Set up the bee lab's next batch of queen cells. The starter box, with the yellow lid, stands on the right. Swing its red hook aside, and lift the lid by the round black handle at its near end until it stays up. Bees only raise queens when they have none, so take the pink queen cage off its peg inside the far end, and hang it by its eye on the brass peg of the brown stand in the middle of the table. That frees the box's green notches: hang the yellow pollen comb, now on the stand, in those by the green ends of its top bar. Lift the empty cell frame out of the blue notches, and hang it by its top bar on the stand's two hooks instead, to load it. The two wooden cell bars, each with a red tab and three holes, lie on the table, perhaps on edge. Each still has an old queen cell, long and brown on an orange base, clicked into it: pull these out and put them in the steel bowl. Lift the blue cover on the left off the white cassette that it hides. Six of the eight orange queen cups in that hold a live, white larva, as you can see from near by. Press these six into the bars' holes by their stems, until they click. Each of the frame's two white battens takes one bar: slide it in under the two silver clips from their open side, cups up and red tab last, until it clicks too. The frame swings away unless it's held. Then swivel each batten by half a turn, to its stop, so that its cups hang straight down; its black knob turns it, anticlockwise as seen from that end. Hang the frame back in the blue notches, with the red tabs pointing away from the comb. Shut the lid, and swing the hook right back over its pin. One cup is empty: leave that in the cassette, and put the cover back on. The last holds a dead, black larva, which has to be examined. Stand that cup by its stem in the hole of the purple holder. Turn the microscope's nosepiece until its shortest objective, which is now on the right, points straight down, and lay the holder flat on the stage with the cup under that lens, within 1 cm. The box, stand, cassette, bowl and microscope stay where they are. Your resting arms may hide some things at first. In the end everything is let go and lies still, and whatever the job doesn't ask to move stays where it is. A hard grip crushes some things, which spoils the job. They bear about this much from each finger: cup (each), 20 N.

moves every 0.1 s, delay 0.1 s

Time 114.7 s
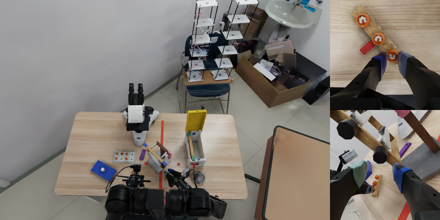C558 R495801334427501568549571551035e558755277 L453824324501596528600501495014e435761261

L502505501
L501504502
L501503502
L501502502
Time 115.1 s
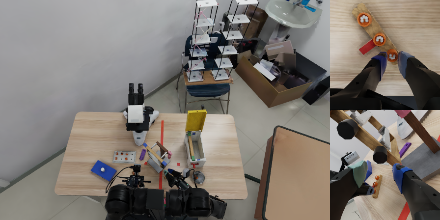C558 R495801334427501568549571551035e558755277 L452826324500596527600501496014e435762261

L501501501501501499514
L501501501501501499512
L500501500500500500507
hold
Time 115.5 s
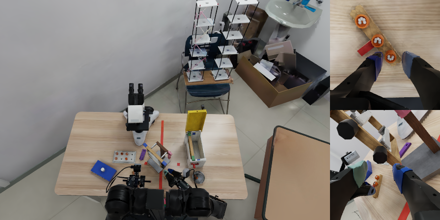C558 R495801334427501568549571551035e558755277 L453826324501596528600500495025e435762261

hold
hold
L499496500
L498491499
L499483500
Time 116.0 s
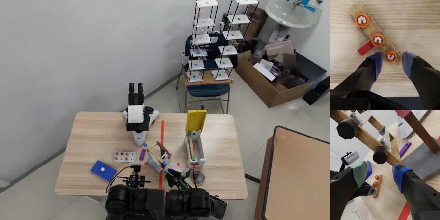C558 R495801334427501568549571551035e558755277 L453825324501596528600500495025e435761261

L499478499
L498485502505506498500
L496495503510512496500
L493501499511514496500
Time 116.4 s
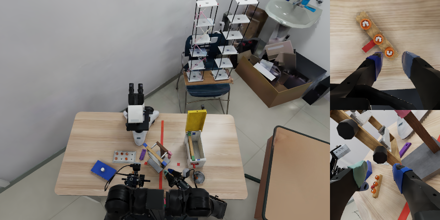C558 R495801334427501568549571551035e558755277 L453819325505594532599498489025e432760259

L493502498510514496500
L493503498510514495500
L493502498510514495500
L492502497510514496500
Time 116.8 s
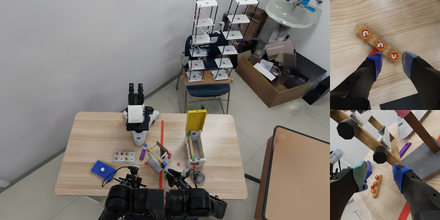C558 R495801334427501568549571551035e558755277 L451819326521587545594494468025e425754255

L492502497510514495500
L492503497510514495500
L492504498510515496500
L491504498510515496500
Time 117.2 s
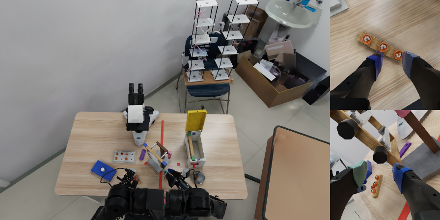C558 R495801334427501568549571551035e558755277 L450819325538577552585493448025e418750255

L490505497509515496500
L491505498509514496500
L492505499508512496500
L493505499505509497500
